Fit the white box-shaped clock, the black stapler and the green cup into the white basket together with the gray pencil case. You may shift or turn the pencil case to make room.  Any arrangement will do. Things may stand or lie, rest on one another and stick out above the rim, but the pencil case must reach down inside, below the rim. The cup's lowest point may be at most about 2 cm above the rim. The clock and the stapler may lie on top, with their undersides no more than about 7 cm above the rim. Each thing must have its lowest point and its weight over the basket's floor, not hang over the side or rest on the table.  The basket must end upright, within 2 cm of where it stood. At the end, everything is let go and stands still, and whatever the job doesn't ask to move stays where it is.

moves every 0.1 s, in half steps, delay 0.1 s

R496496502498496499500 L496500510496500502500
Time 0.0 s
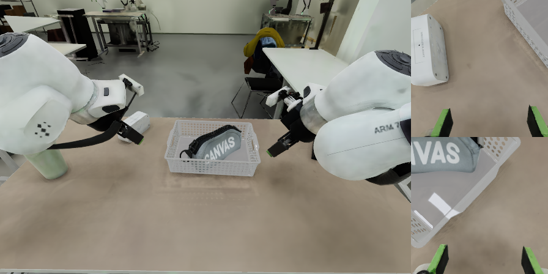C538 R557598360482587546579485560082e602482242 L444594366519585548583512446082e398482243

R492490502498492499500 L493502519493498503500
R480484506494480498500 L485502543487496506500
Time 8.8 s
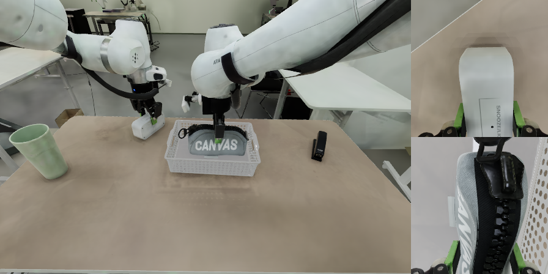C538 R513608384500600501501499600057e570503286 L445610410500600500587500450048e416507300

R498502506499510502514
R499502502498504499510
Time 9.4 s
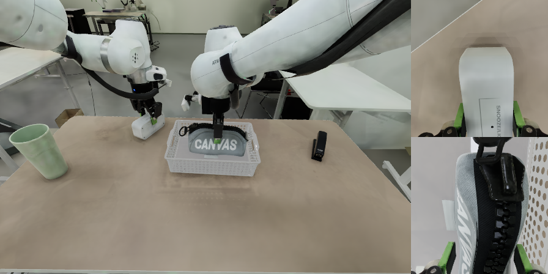C538 R513609385500600500507500600067e570504286 L445610410500600500587500450048e416507300

hold
hold
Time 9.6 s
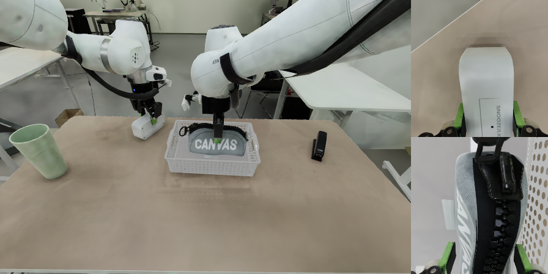C538 R513609385500600500507500600067e570504286 L445610410500600500587500450048e416507300

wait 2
R498490499 L500490500
R498480499 L500480500
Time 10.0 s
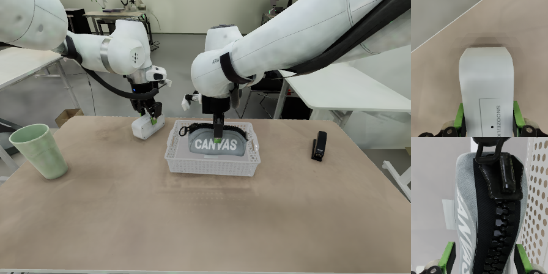C538 R513608385500600500507500600067e570504286 L445610410500600500587500450048e416507300

R500456500 L508458495500504500490
R502440501 L514444490500506500490
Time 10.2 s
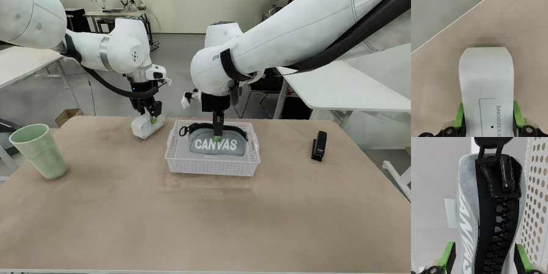C538 R512605385500600500507500600067e570503286 L445608410500600500586500450048e416507299

R507434500500502500500 L529440480500512500490
R512440500501506498500 L537448476500516500490
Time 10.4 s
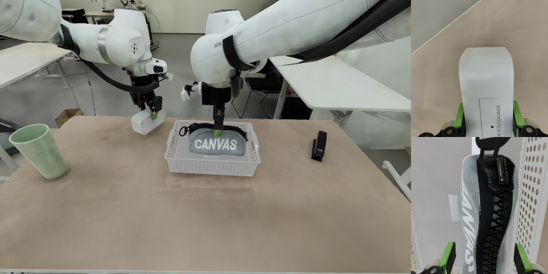C538 R513599385499600500507500600067e571501284 L447602408500600500585500447048e416505297

R532464499501518498495 L543452473500518500490
R546478498499528497495 L542452472500518500490
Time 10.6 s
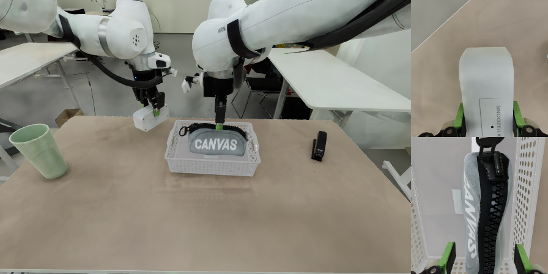C538 R514593384499600500511500599066e573500283 L451597406500600500581500442048e416503295

R562494496498534499500 L541450469500518500490
R566500497500538500500 L543450470500518500490
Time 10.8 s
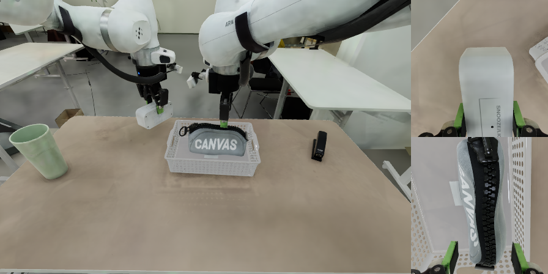C538 R520591384500600500522500598062e575498281 L456593403501600500577499436048e416501293

R567502495502538501500 L544454471499520502490
R564502496502538501500 L544456471501520503490
